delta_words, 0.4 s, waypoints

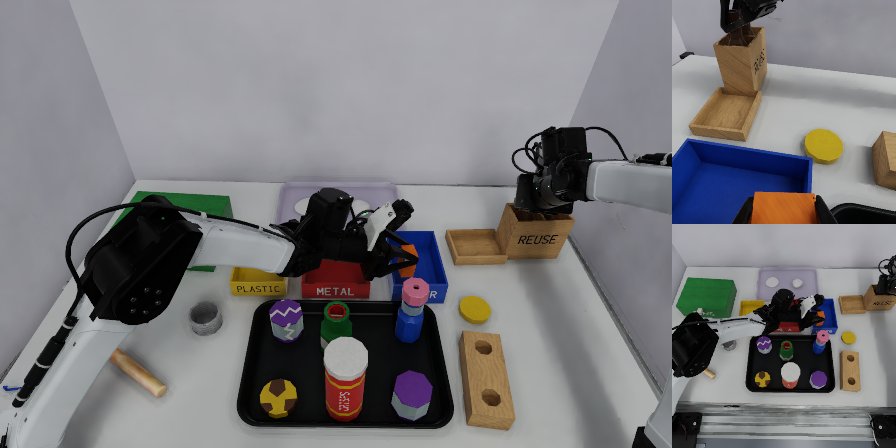R 409 536 694, 14 70 70, -98 -2 21, 24. L 138 556 553, 94 31 16, 17 -1 -99, 31. Camera 677, 1 66 75, 100 -1 0

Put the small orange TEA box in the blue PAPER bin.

R left 1 down 2 near 1 tipnear 1 close 24 L left 1 up 1 away 4 tipaway 1 close 31
